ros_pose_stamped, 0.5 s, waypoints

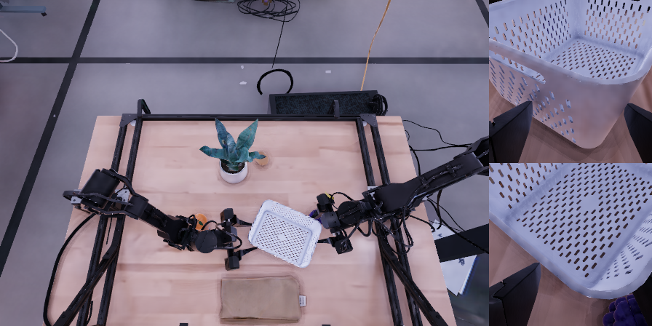R -78 -205 59, -17 65 -74, 97 25 0, 60. L -100 -9 53, 13 -91 -39, -99 -14 -1, 63. Camera -257 4 932, 42 1 -91, 1 -100 -1
right_pose: {position: {x: -0.0781, y: -0.2046, z: 0.0591}, orientation: {x: -0.571, y: -0.738, z: -0.222, w: 0.284}}
right_gripper: {position: 0.0604}
left_pose: {position: {x: -0.1003, y: -0.0089, z: 0.0533}, orientation: {x: 0.626, y: -0.549, z: 0.420, w: 0.360}}
left_gripper: {position: 0.0628}

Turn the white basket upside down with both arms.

right_pose: {position: {x: -0.0805, y: -0.2023, z: 0.1188}, orientation: {x: -0.466, y: -0.767, z: -0.405, w: 0.175}}
right_gripper: {position: 0.0559}
left_pose: {position: {x: -0.1008, y: -0.0054, z: 0.1118}, orientation: {x: 0.491, y: -0.620, z: 0.565, w: 0.235}}
left_gripper: {position: 0.0586}
